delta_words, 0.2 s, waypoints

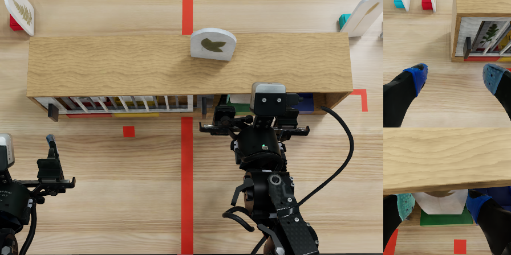R 91 742 217, -6 49 87, 99 12 0, 56. L -243 694 127, -1 56 83, 100 0 2, 63. Camera 822, 0 98 21, 100 0 0

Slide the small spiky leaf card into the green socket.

R down 5 away 5 tipaway 0 close 12 L open 1
